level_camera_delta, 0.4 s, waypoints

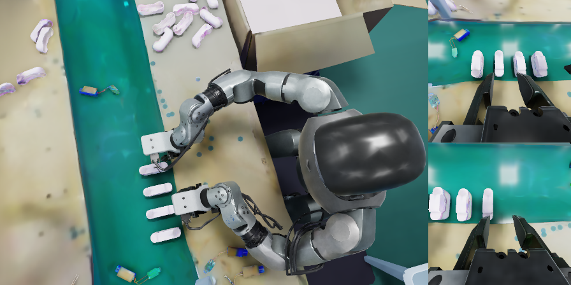R -150 782 148, -56 82 -12, -22 -1 98, 39. L -97 771 1, -75 65 -13, -19 -3 98, 39. Camera 864, 0 98 22, 100 0 0

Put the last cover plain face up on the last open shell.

R507495512499500499501 L500500500500500500501
